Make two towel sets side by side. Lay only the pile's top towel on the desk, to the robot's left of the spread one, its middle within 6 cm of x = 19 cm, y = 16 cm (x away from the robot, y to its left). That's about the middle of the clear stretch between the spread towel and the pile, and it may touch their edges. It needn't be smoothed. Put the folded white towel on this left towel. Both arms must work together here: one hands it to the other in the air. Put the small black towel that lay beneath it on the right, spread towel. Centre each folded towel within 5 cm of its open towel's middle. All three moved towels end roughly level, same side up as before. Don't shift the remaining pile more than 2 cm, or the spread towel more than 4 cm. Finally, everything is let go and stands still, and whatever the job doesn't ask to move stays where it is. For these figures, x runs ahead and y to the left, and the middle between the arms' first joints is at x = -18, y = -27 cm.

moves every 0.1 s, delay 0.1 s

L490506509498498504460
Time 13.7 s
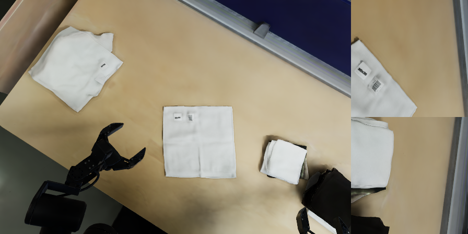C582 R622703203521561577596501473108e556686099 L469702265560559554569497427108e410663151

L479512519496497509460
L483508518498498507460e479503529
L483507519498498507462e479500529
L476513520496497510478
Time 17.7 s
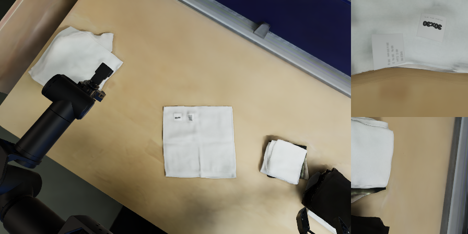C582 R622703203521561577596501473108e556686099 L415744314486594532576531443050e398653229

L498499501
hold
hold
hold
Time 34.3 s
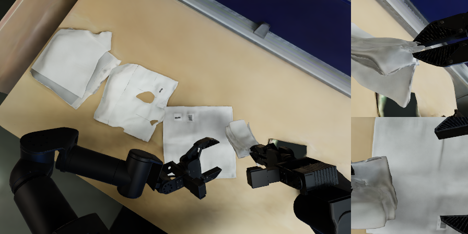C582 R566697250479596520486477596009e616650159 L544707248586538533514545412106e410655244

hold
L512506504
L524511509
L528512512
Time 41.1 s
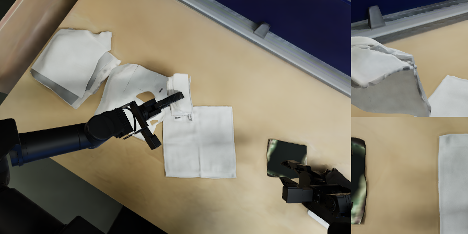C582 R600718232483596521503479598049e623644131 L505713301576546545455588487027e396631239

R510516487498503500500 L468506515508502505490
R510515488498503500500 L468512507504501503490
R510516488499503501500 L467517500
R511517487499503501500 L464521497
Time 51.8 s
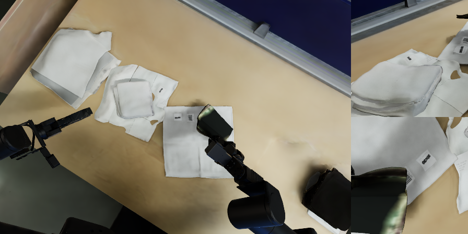C582 R536722260474585546565479573009e590677166 L422712285575545547450587496047e389604225

R462505486
R474502491
R478509490499500499491
R479516488498501497491
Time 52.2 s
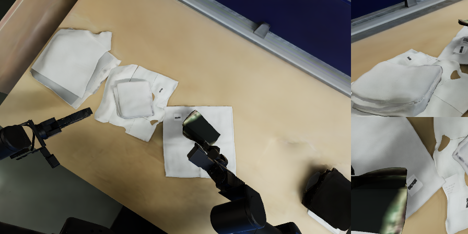C582 R524724257474585547564479573009e581681167 L422712285575545547450587496047e389604225

R469523480496500498491e449527482
R472530479495501497491e455522483
R476534480495501497491e467515485
R482530484495500498491
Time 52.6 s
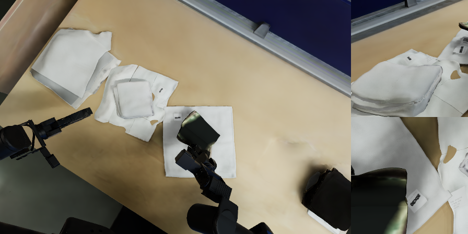C582 R516732252479587545565478573009e569688163 L422712285575545547450587496047e389604225

R491520491
R494512495
R497511496499500499491
R498510498
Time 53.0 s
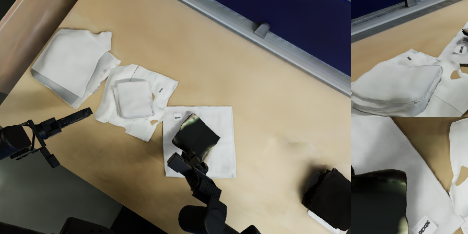C582 R513740248481589542564480574009e563691159 L422712285575545547450587496047e389604225

R497510498499501499491e488504493
R497509497e487504493
R497508497
R499506498499500500491
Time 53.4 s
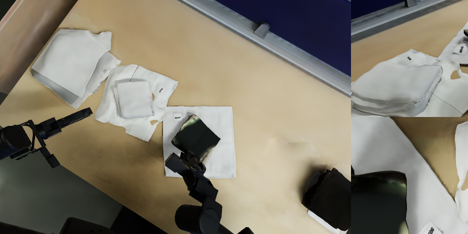C582 R511744247482589541565479573009e560692157 L422712285575545547450587496047e389604225

R500505500
R499505500499500499491
R499505499e490502495
R499503500e490503494
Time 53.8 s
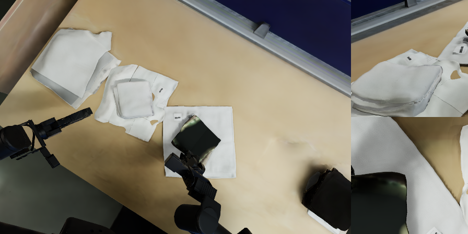C582 R511746247483590540564479574009e559692156 L422712285575545547450587496047e389604225

R498503498
hold
hold
hold
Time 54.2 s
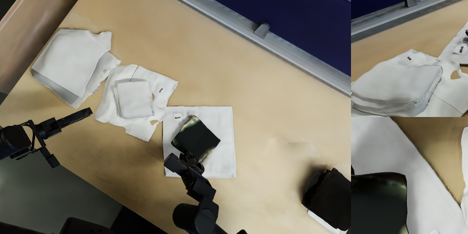C582 R511746246483590540564479574009e557693155 L422712285575545547450587496047e389604225

R502493498500500500525
R503487495500500500525
R506481494501500500522
R510479493501500500509
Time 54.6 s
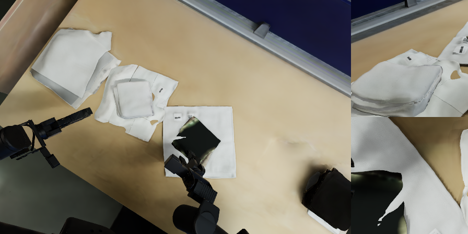C582 R512743244483590539565480574028e559692155 L422712285575545547450587496047e389604225

R522476491
R531473489
R541472487
R545470487
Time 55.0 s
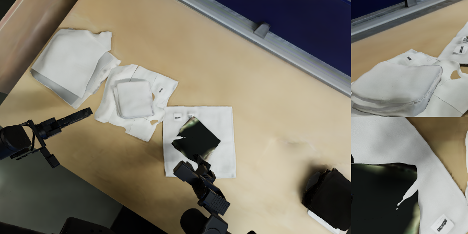C582 R520733240482590539564480574033e567691154 L422712285575545547450587496047e389604225

R548468488e534493489
R547468487
R539474490
R532478493e520493489
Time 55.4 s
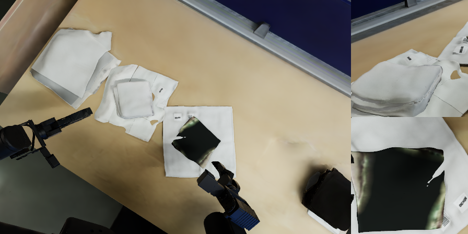C582 R537722234482590539565481574033e579688150 L422712285575545547450587496047e389604225

R517487497e507498491
R507496499
hold
hold
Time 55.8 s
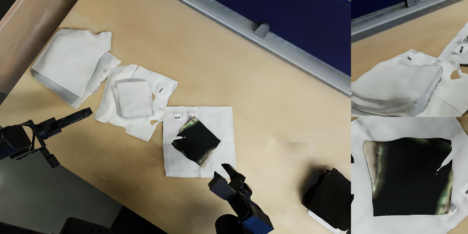C582 R543718233483590540565479573033e584687147 L422712285575545547450587496047e389604225

hold
hold
hold
hold
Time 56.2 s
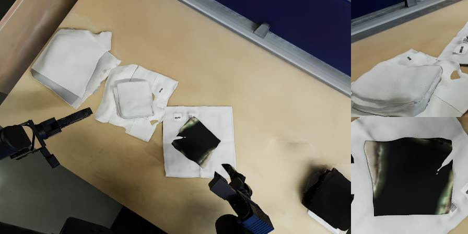C582 R544718232483590540565480573033e584687147 L422712285575545547450587496047e389604225

hold
hold
hold
hold
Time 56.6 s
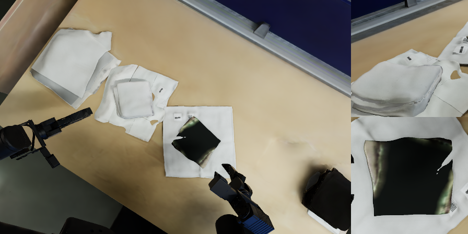C582 R544717232483590540565480573033e584687147 L422712285575545547450587496047e389604225

hold
hold
hold
hold
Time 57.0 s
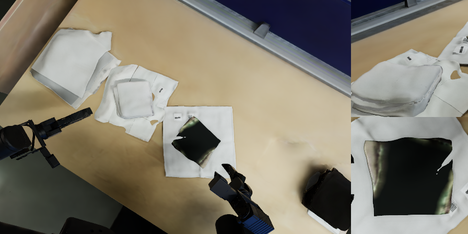C582 R544717232483590540565480573033e584687147 L422712285575545547450587496047e389604225

done
